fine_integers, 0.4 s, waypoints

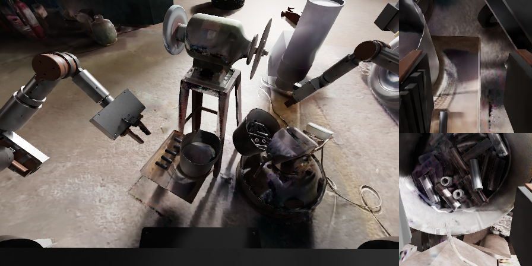R 719 -405 317, 18 35 -92, 58 -80 -19, 45. L 494 195 375, -29 -57 -77, -89 45 1, 31. Base. Camera 156 -2 856, 59 1 -81, 0 -100 -1
71867,-40482,31668,-27025,-8228,-4069,4502,49432,19465,37516,13178,-21365,4652,3140,0,0,0

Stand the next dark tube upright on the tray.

71867,-40482,31668,-27029,-8219,-4080,4452,56923,19235,35944,18069,-17483,4469,3133,0,0,0
